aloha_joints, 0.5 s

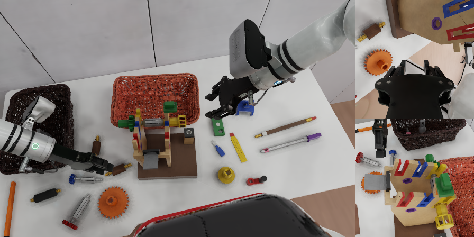R joints 50 91 -77 -92 -107 -108 150, 373 -102 297, 15 51 -85, 96 -27 1, 41. L joints -52 -77 136 29 49 95 -155, 314 190 181, -25 -66 -71, -17 -69 70, 36. Camera 112 38 792, 44 -10 -89, -21 -98 0
[-0.914, -1.344, 2.380, 0.513, 0.858, 1.651, -2.698, 0.60, 0.868, 1.588, -1.349, -1.601, -1.871, -1.889, 2.614, 0.69]

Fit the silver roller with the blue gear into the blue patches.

[-1.007, -1.369, 2.449, 0.505, 0.996, 1.640, -2.420, 0.60, 0.863, 1.567, -1.380, -1.601, -1.844, -1.861, 2.624, 0.68]
